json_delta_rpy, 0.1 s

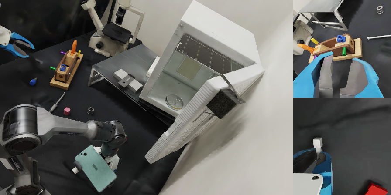R 210 -441 46, 3 -3 -100, 25 97 -3, 7. L 354 174 201, 69 -55 -48, -73 -48 -49, 29. Camera -174 -509 867, 74 13 -66, 47 -80 37

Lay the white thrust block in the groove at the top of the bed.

{"right": {"grip": 0.00}}
